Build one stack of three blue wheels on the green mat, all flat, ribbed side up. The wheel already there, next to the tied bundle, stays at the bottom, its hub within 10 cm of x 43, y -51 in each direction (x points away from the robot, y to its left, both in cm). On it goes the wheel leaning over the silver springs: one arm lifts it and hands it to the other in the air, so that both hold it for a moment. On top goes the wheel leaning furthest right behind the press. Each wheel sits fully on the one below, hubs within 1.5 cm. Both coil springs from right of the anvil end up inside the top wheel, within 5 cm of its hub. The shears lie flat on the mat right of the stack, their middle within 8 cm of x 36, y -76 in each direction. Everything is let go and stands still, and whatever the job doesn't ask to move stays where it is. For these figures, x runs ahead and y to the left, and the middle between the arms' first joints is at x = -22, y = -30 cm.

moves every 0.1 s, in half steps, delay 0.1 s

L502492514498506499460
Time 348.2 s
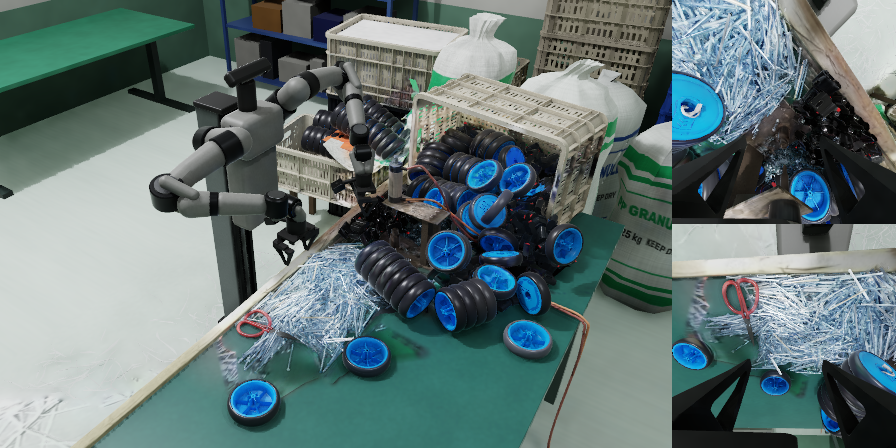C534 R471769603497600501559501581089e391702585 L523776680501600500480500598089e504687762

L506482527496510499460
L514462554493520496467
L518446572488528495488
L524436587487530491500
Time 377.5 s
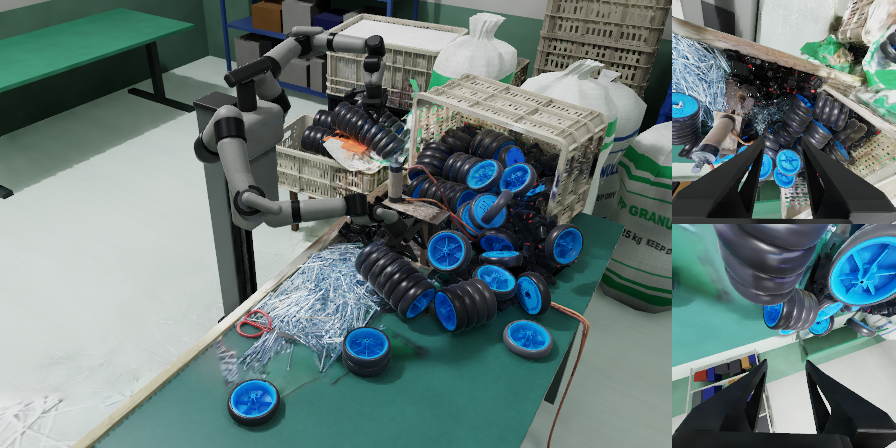C534 R563759593565575487554467578048e444717595 L537719734517598509531486594044e467663773

R556534562518496484500e535564542
R570562594528496481500e547590567
R573576612534498479500e552600589
R569576619538500480500e550596604
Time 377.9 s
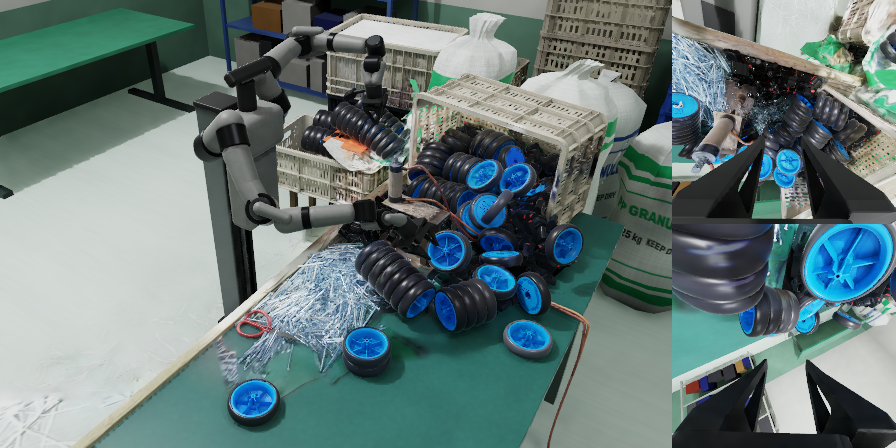C534 R574764603573568496549452573048e451728604 L537719734517598509531486594044e467663773

R557572614538502482500e543582608
R542564606538504487500e534562600
R527552590531502491500e523544583
R515532558519502494500e514524554
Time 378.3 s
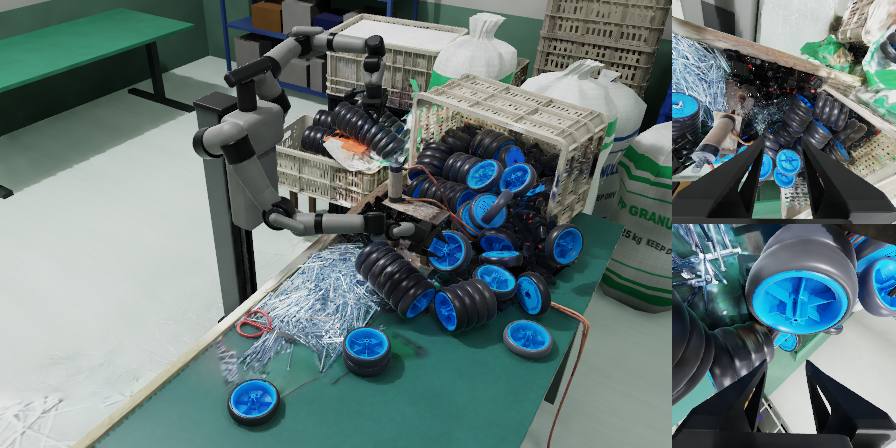C534 R585776622581559509544431558048e459742622 L537719734517598509531486594044e467663773

R506514527510500497500e505510524
R501504510
hold
hold
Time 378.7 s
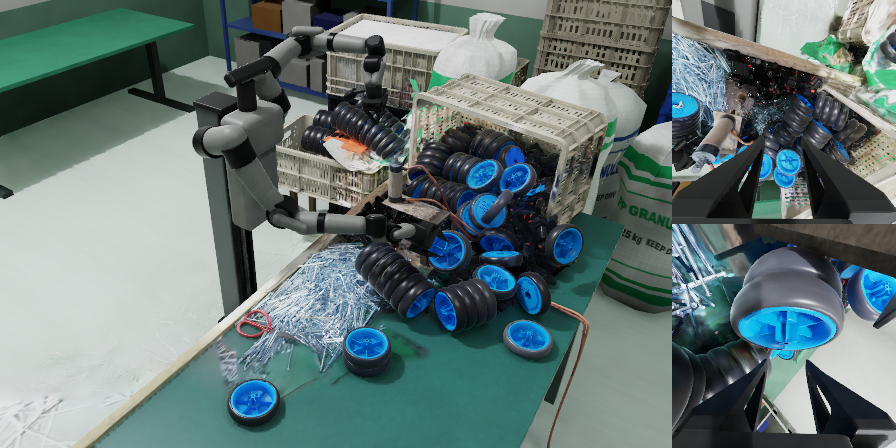C534 R586779627582557512543427552048e460744628 L537719734517598509531486594044e467663773

hold
hold
hold
R505510509
R509518516
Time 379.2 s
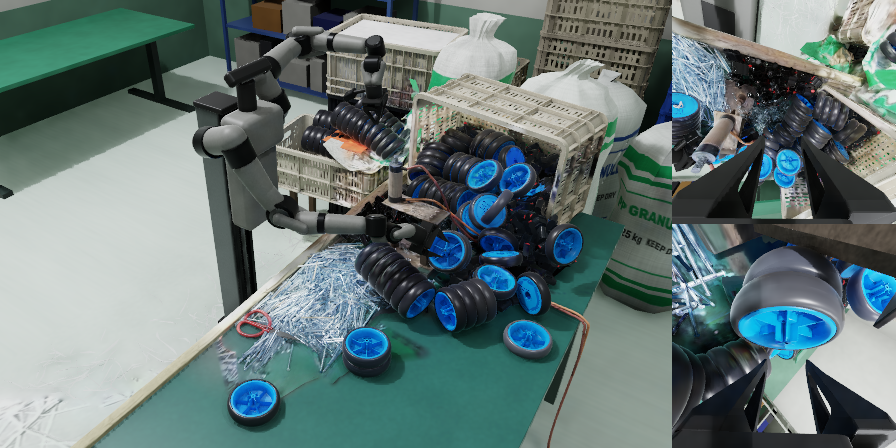C534 R587779627582556512543427553048e460744628 L537719734517598509531486594044e467663773

R510522520502498499500
R510510514
R513506515
R515508514501500498500
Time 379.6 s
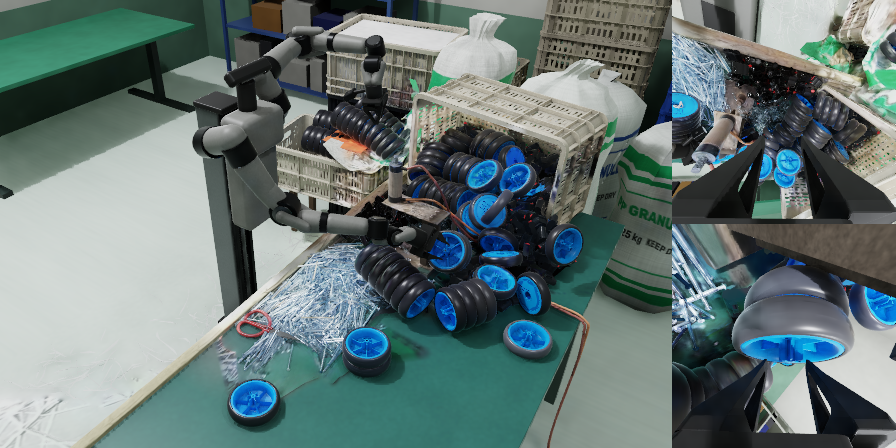C534 R588784631582556514542426552048e463742629 L537719734517598509531486594044e467663773

R513510517e520470496
R510508512e519468494
R509500510
R507502502
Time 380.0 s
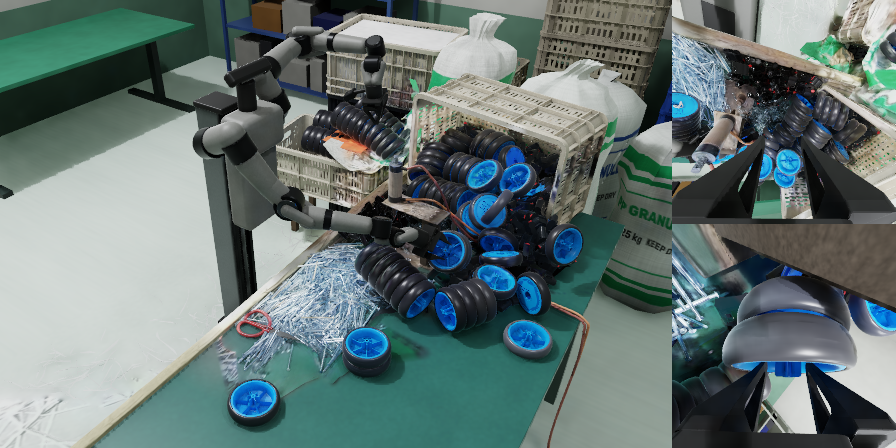C534 R590786633582556514542425552048e466738630 L537719734517598509531486594044e467663773

R504502505502498499460
R504496499502500499460
R503494497500500500466
R501500498498500501473
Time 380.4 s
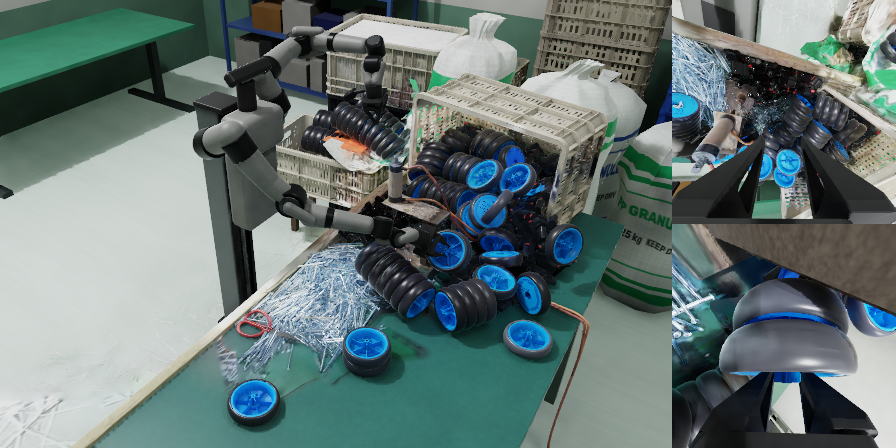C534 R591786634582555515541424551028e467736630 L537719734517598509531486594044e467663773

R501498498498500501473
R501498498498500501473
R497490490
R495482485
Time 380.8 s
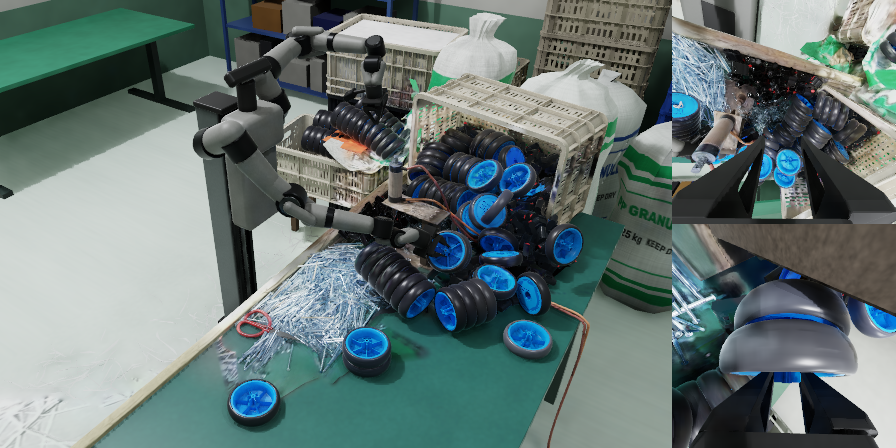C534 R591786634582555515541425551028e467736629 L537719734517598509531486594044e467663773

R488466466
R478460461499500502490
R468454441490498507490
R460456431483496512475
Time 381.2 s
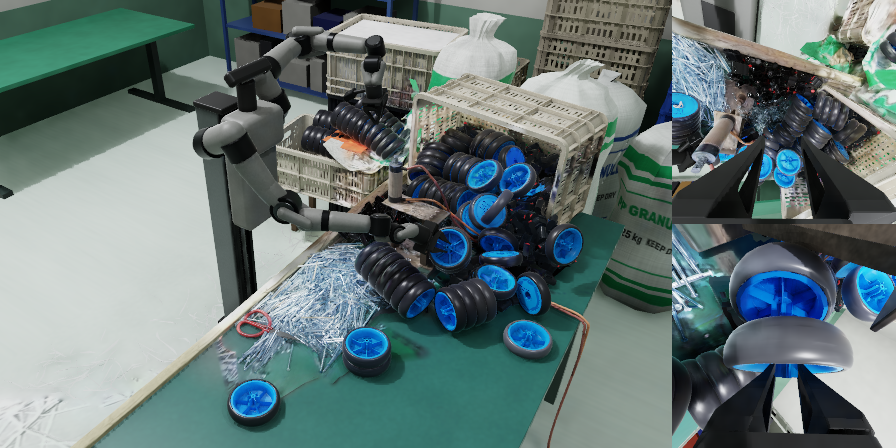C534 R589777627582555514541426552015e463739625 L537719734517598509531486594044e467663773

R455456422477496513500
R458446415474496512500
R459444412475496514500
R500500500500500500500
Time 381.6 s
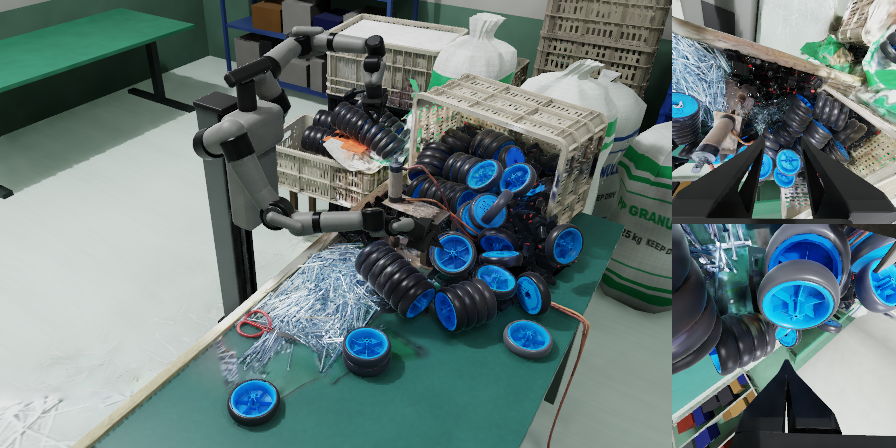C534 R580768613576564508545438564000e457738616 L537719734517598509531486594044e467663773

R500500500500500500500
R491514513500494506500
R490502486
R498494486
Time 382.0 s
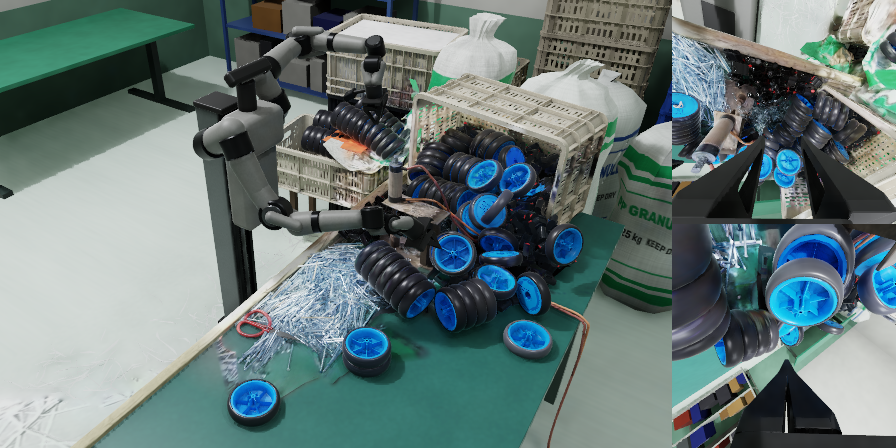C534 R580766612575565508545440566000e457737614 L537719734517598509531486594044e467663773

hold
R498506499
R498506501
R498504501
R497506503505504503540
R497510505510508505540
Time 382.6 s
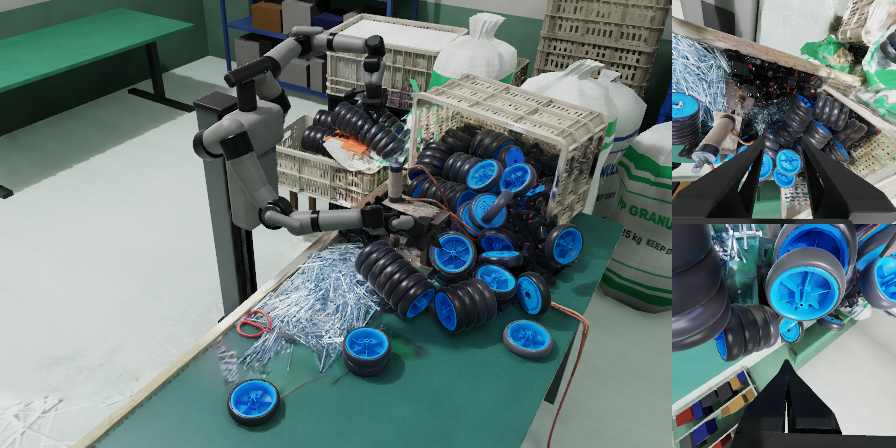C534 R580766611575565507546440566004e457737614 L537719734517598509531486594044e467663773

R498514515521516508533
R500514521529520512513
R500512527533520513500
R500512527533520513500
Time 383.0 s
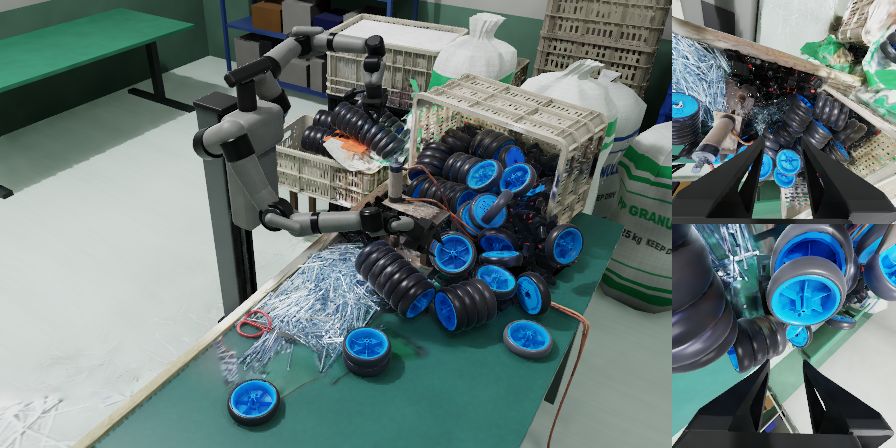C534 R579769612571570508558436551041e457740617 L537719734517598509531486594044e467663773

R499514525531522514500
R500516527531522514500
R500512527533522513500
R499512525533522513500
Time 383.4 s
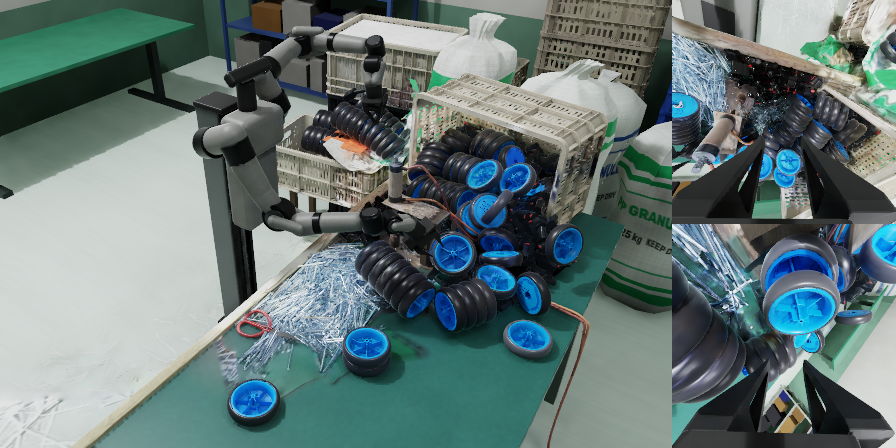C534 R578772616565575513570434527041e458744623 L537719734517598509531486594044e467663773

R499512525533522513500
R500514527533522513500
R501506518521512506500
R501506516519512507500
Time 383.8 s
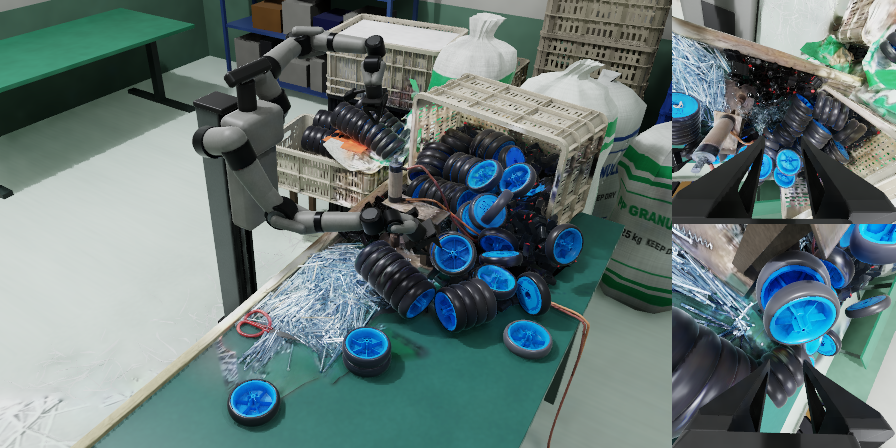C534 R577775620560577520579438502041e459746629 L537719734517598509531486594044e467663773

R500506515522516510500
R501506518521514508500
R501506518521512506500
R500506515521514506500
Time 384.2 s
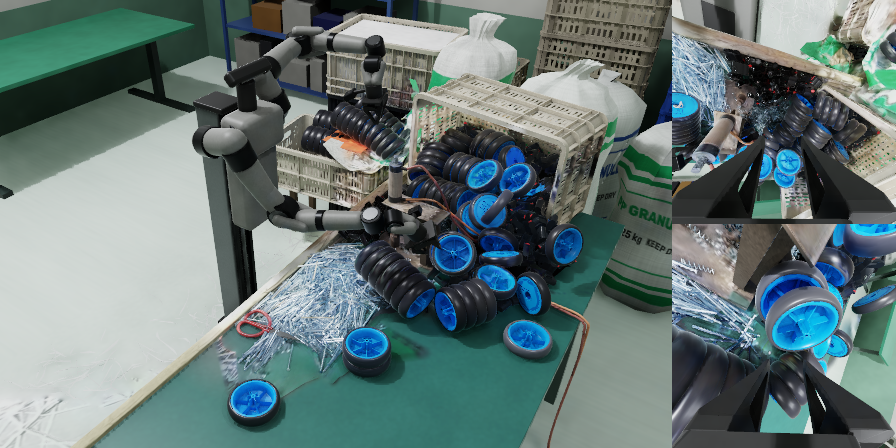C534 R577777623558578524582444487041e460747632 L537719734517598509531486594044e467663773

R498508515519512507500
R500504513514508504500
R501502510514508504500
R501502510514510506500
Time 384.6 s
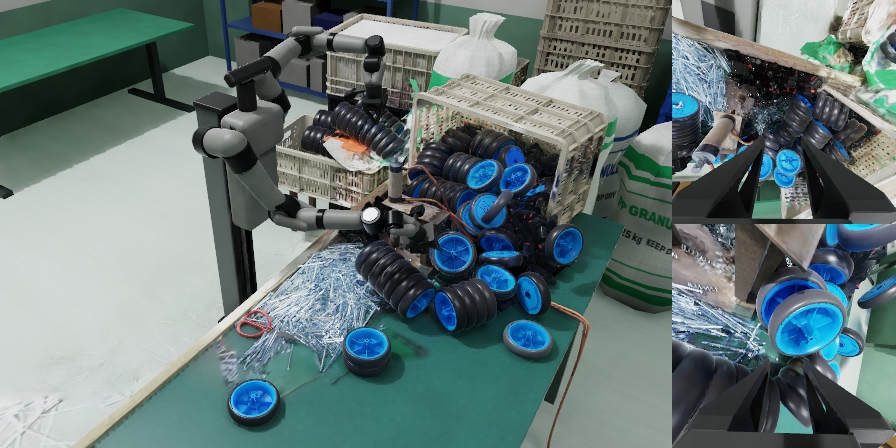C534 R577778625556578528583449476041e461748635 L537719734517598509531486594044e467663773

R502502512514510506500
R502504512514510506500
R500504508514508504500
R499506511514508504500
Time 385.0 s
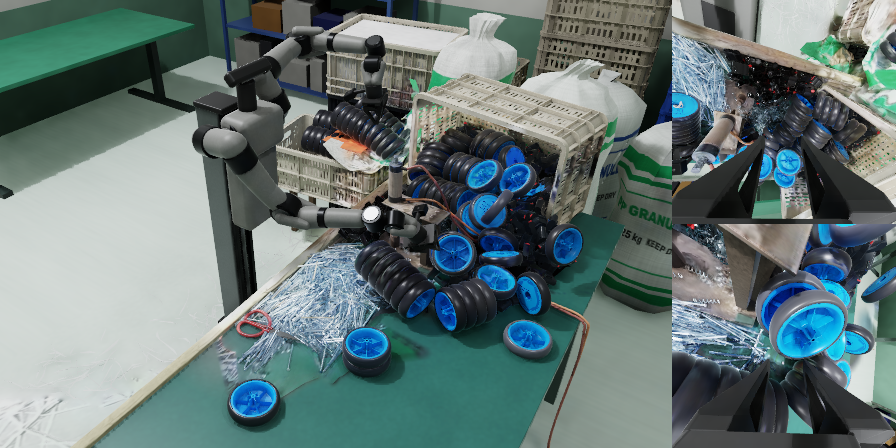C534 R577779626555577531583455466041e462748638 L537719734517598509531486594044e467663773

R499506511514508506500
R500506513514508506500
R501504510514510504500
R500506515514510506500e499500496
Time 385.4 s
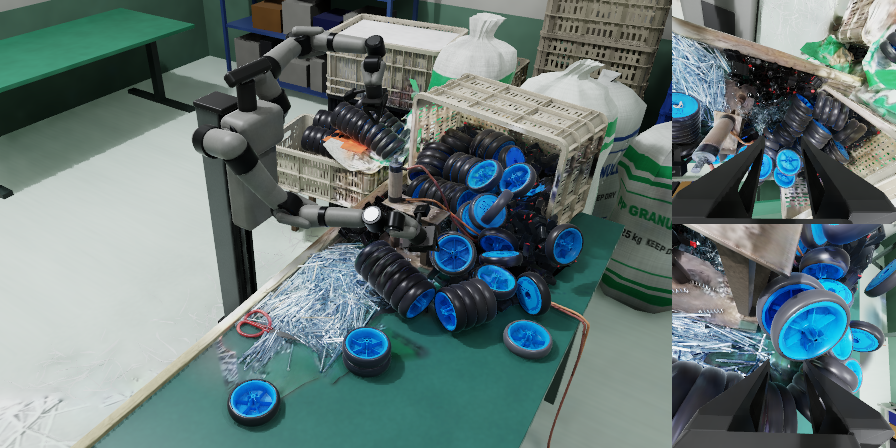C534 R577780627554577534582461458041e462748639 L537719734517598509531486594044e467663773

R500508513514510506500e498500492
R498508509510508505500
R501502504507504502500
R504498505
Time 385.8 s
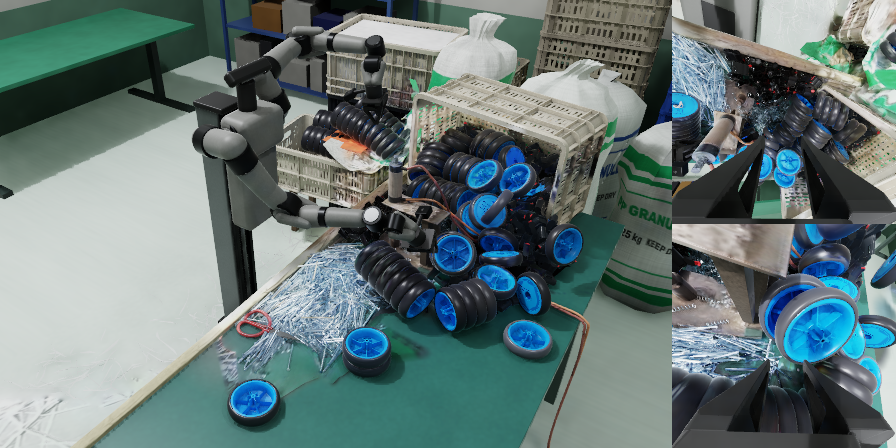C534 R576781629553576538580469449041e462748639 L537719734517598509531486594044e467663773

R503498503
hold
R502496501
R502496501
R502496501
hold
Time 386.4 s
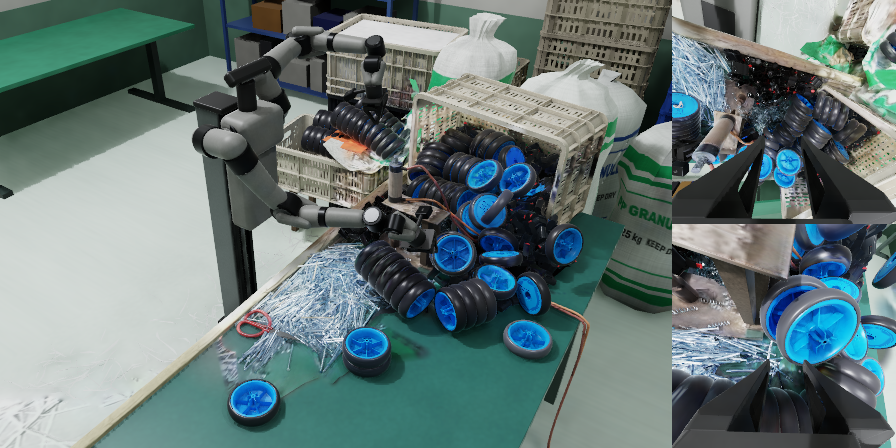C534 R576782629553575539581470449041e462748639 L537719734517598509531486594044e467663773

hold
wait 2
R504506507
R509510516502502499500
R510514520
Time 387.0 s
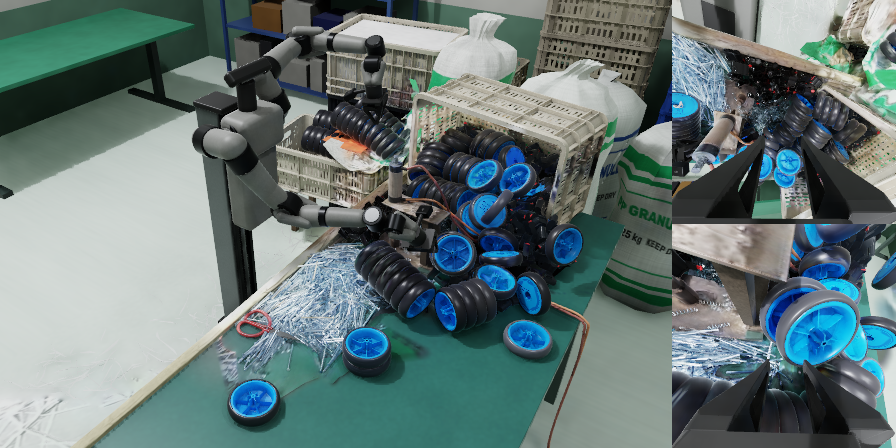C534 R577782630553575539580470449041e463748640 L537719734517598509531486594044e467663773

R510510518501502498500
R507512517
R507514515e497498490
R504512513502500499500e498498488
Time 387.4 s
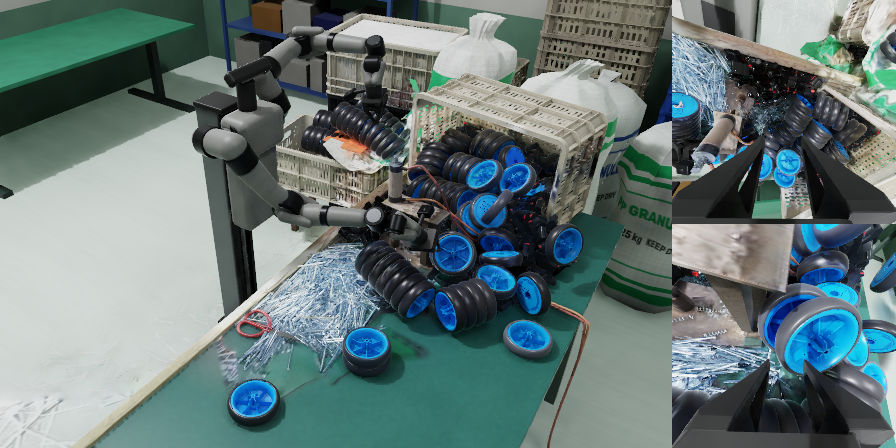C534 R579783633555573540579470447041e463748641 L537719734517598509531486594044e467663773

R504510505
R506510498
R506510500
R506508500
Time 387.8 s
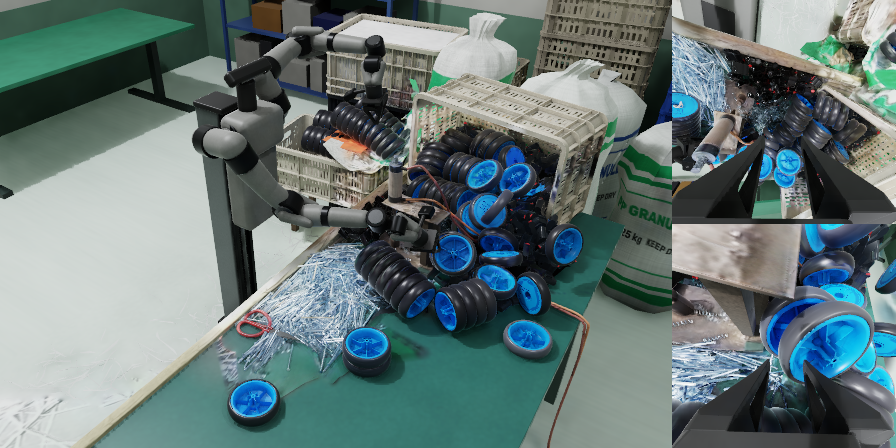C534 R579786635555573541579470447041e464747640 L537719734517598509531486594044e467663773

R507504504
R509504503
R507506504e504490486
R507504502e504490484
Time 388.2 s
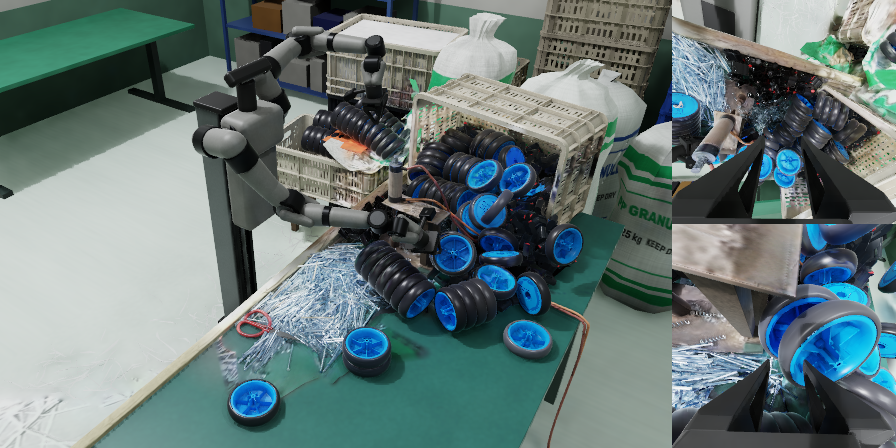C534 R581787636555573541579471446041e465745639 L537719734517598509531486594044e467663773

R506506498
R503510497
R505510503
R506508500
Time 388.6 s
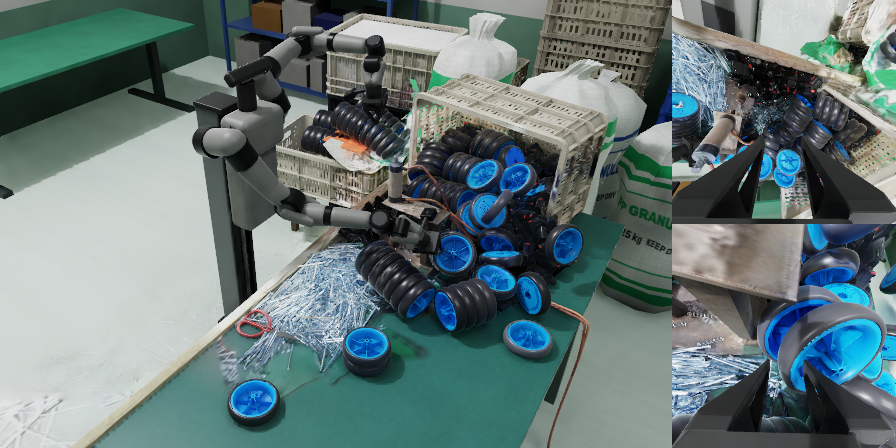C534 R582789637555573541579471447041e465744638 L537719734517598509531486594044e467663773

R507504502
R504500501498500499460
R504498499498500499460
R501500498498500499473
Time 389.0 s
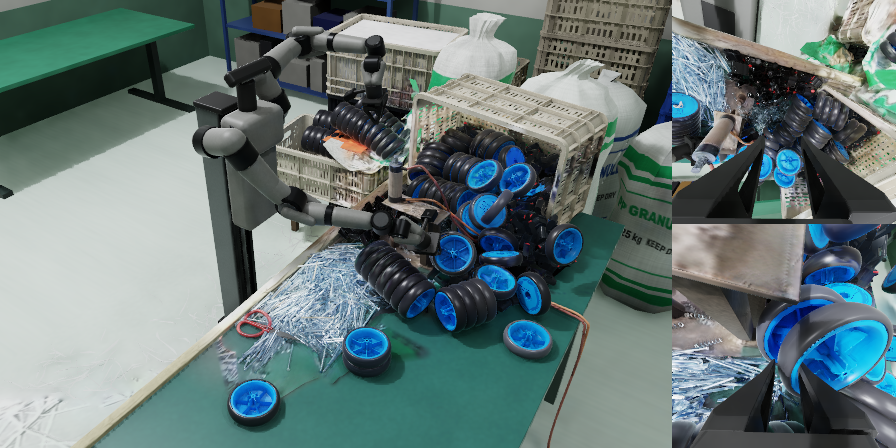C534 R582790637555573541579471446025e466743638 L537719734517598509531486594044e467663773

R501500498498500499478
R501500498498500499478
R501500498498500501478
hold
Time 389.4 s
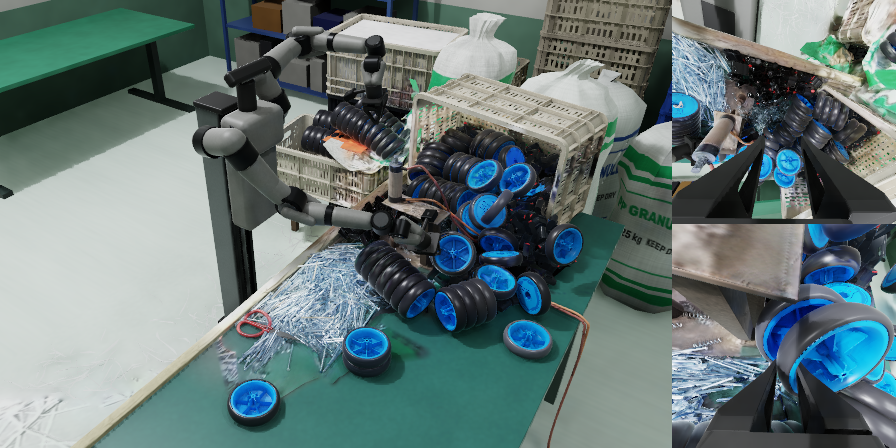C534 R582790637555573540579470446023e466743638 L537719734517598509531486594044e467663773

hold
hold
hold
R496490495
R495482489
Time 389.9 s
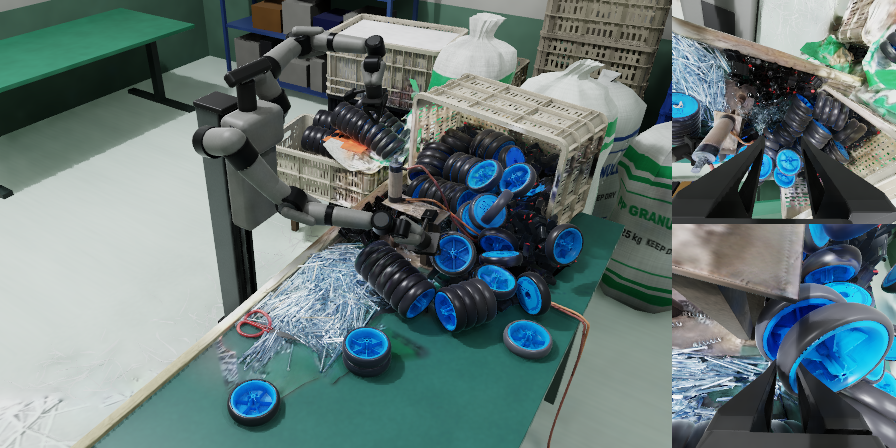C534 R583789637555573540579470447023e466743637 L537719734517598509531486594044e467663773

R485466477
R476458470498498501490
R469452451490498501490
R461454439484496501490
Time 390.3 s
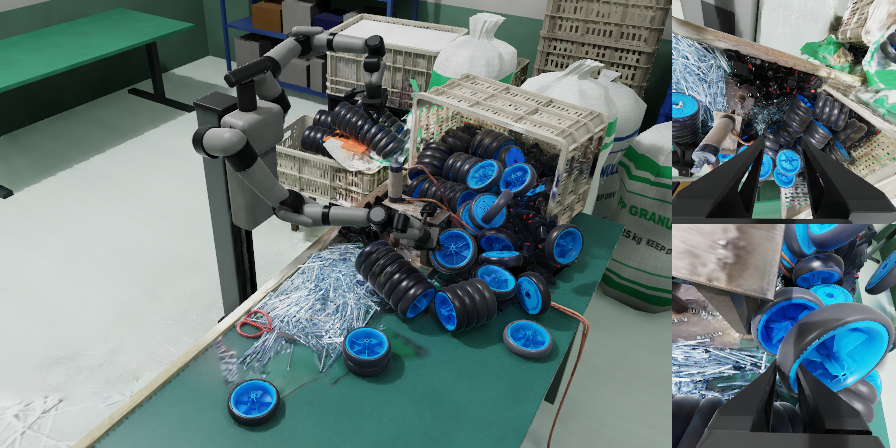C534 R580780631556573538579467448023e464745636 L537719734517598509531486594044e467663773

R457454427477496501490
R458456423473496502490
R458456423471494502490
R460446422473494500490
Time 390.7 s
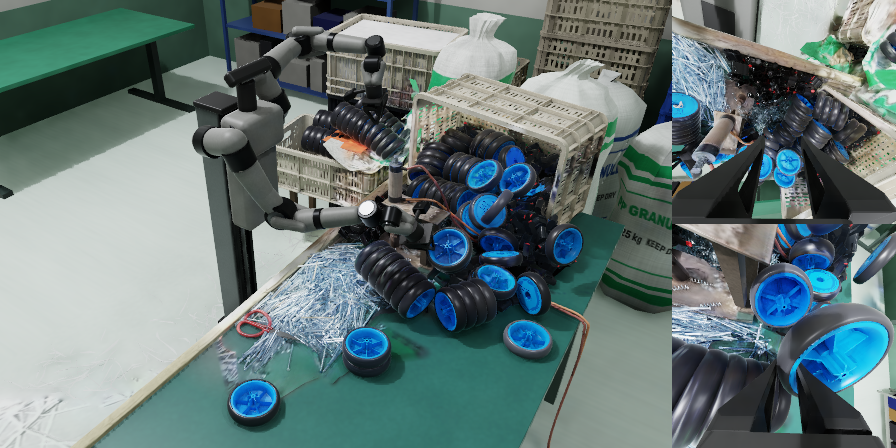C534 R573771617555578528580460455023e458748630 L537719734517598509531486594044e467663773

R472456442479496498490
R479474458485498500490e481490458
R486494481492498502490e486492469
R494496493
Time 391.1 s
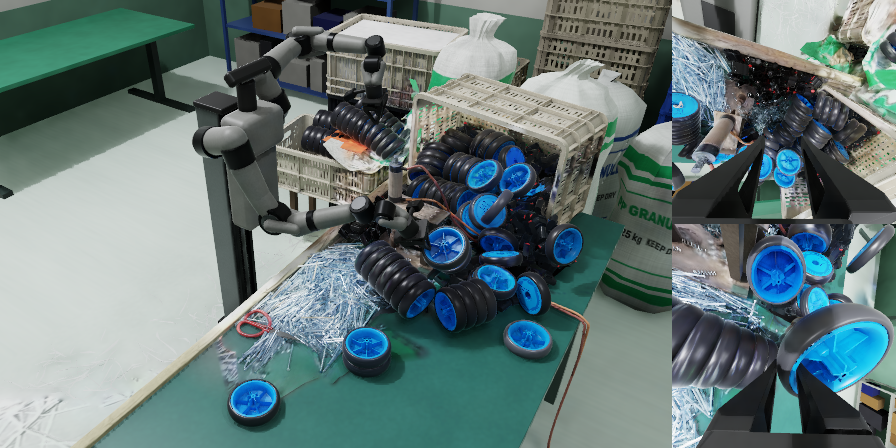C534 R568764606555581519580454462023e455747623 L537719734517598509531486594044e467663773

R499498504
R499498504
R499498504
R499498504
R499498504
hold
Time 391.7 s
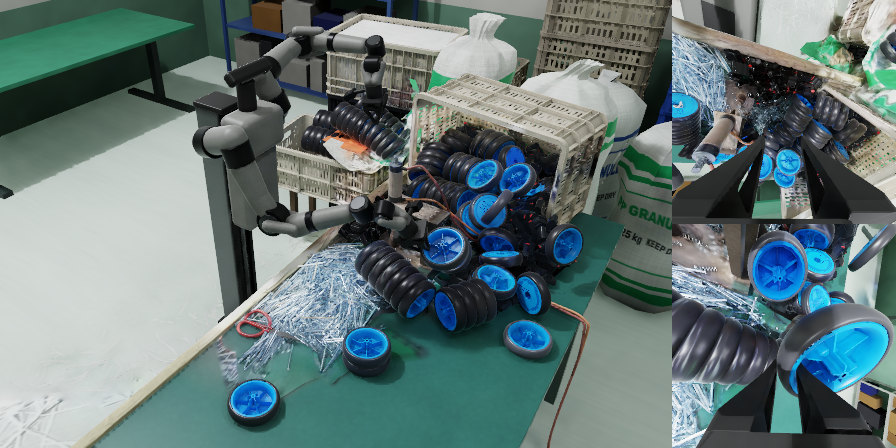C534 R567763606555582518581454463023e454747621 L537719734517598509531486594044e467663773

hold
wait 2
R490512486499500502490e492502494
R460542449492502509490e471512480
R416580400484504517490e440522460
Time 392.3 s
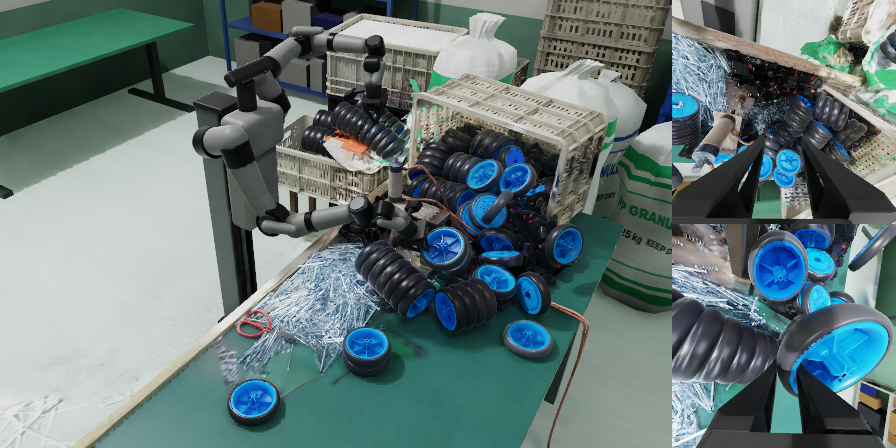C534 R566764605554582517581454464023e452748620 L537719734517598509531486594044e467663773

R372610359476506524490e409528446
R334624337472506531490e385526438
R317612342469504536490e380514440
R316584355469500536490e383500443
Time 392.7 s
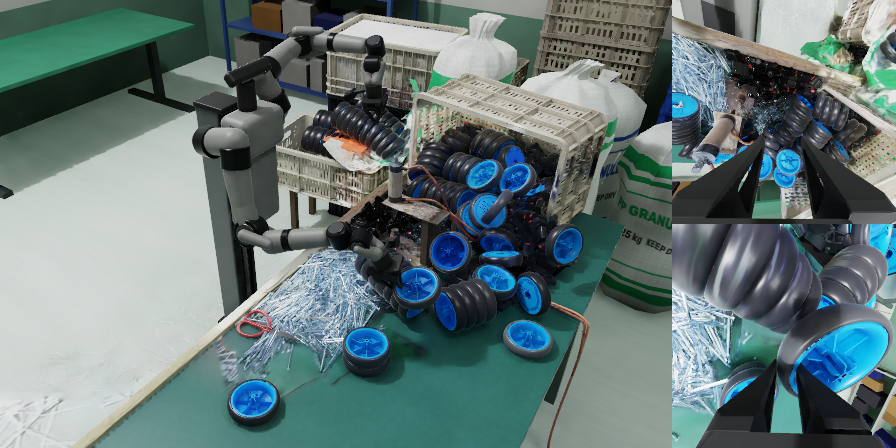C534 R541783578541591502587462469023e436751610 L537719734517598509531486594044e467663773

R335556381472496531490e394488453
R368534408476496526490e416484465
R415520446485496519490e448488480
R463510480494498508490e479496492
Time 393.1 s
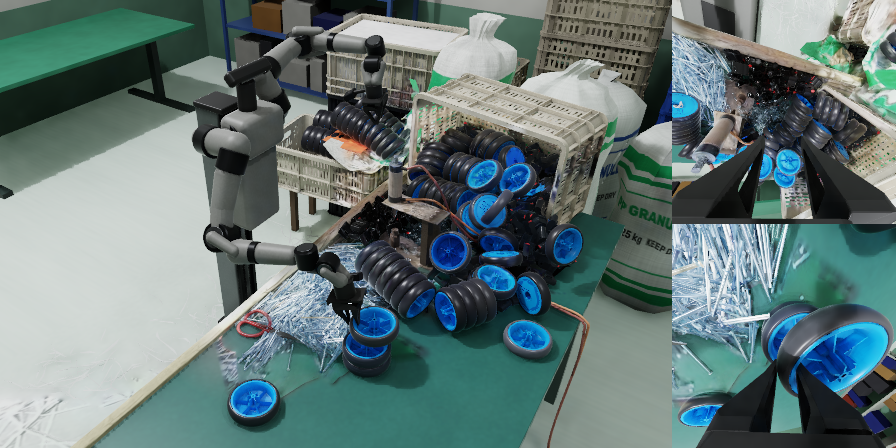C534 R512793557522596485594475476023e418750602 L537719734517598509531486594044e467663773

R491504497
hold
R495502497
R495502497
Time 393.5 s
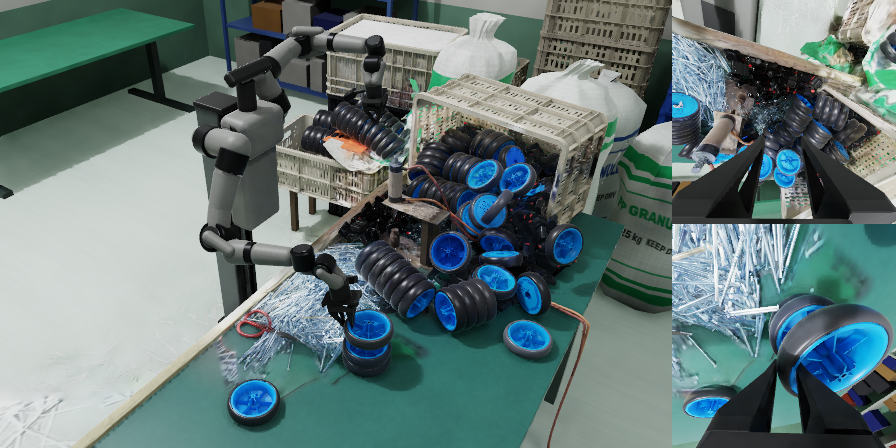C534 R510794556520597484595476478023e415749601 L537719734517598509531486594044e467663773

R497502497
R497502497
R498502499
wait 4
R498508499
R498514499
R498516499
R500516500e495490491
R502512501e495486489
R500510500
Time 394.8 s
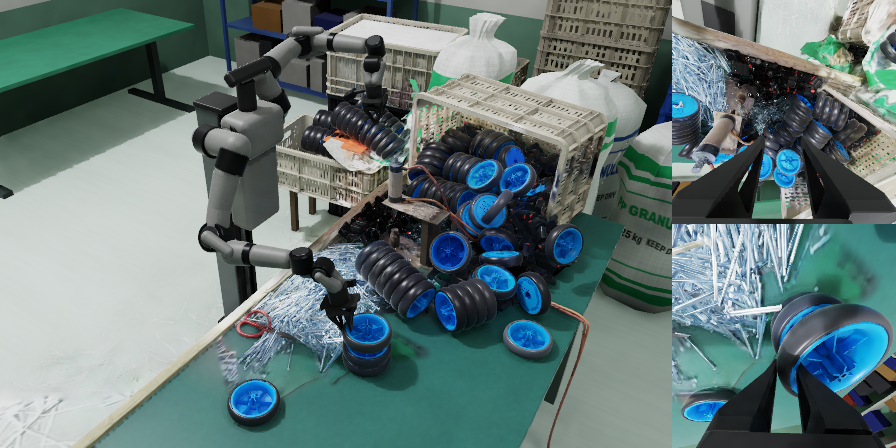C534 R509797555520597484595477477023e414749601 L537719734517598509531486594044e467663773

R503502497
R504502499
R504504499
R504508499e500488492
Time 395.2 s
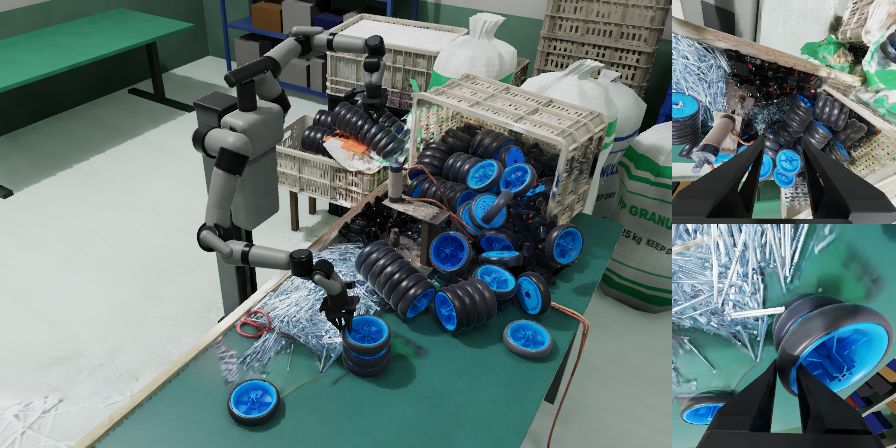C534 R508798555520597484595477477023e414748600 L537719734517598509531486594044e467663773

R504510501e499488490
R504506499
R503504497
R503506497
